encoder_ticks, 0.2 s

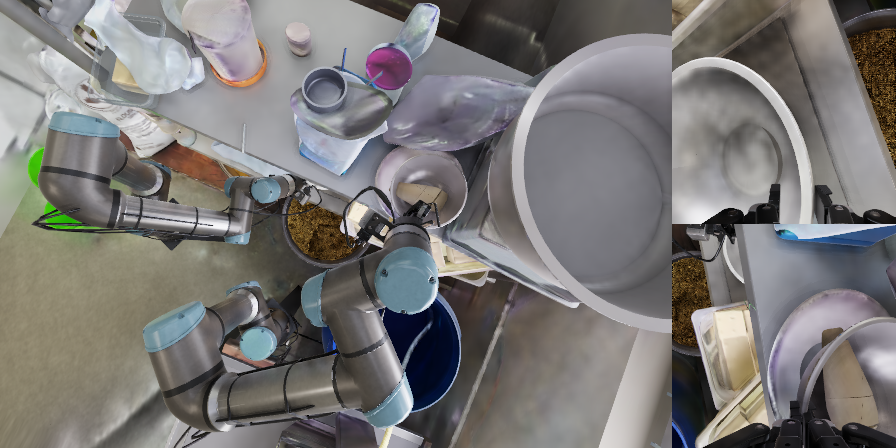R joints 67 -90 64 -85 -77 59, 572 -339 567, 42 7 -90, 89 16 43, 4. L joints 38 -74 120 -154 -68 -139, 531 6 95, 47 0 -88, -88 -2 -47, 30. Camera 413 -270 1187, 6 6 -100, 70 -72 0
2806,1025,2773,1079,1176,2724,4,2481,1205,3410,298,1272,463,30

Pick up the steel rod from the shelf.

2806,1025,2773,1079,1176,2724,0,2471,1173,3415,333,1275,452,30
